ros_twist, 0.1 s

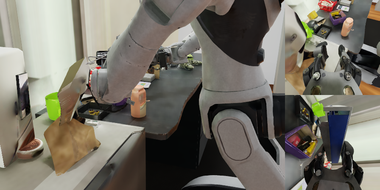R 416 -152 185, 64 77 -2, 20 -14 97, 52. L 309 258 180, 43 -80 -42, -88 -47 -1, 34. Camera -169 1136 543, 36 -86 -35, -92 -39 -1

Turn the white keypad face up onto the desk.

right_twist: {linear: {x: -0.001, y: 0.000, z: 0.003}, angular: {x: -0.10, y: -0.16, z: 0.03}}
right_gripper: {position: 0.011}
left_twist: {linear: {x: 0.000, y: 0.000, z: 0.000}, angular: {x: 0.00, y: 0.00, z: 0.00}}
left_gripper: {position: 0.033}
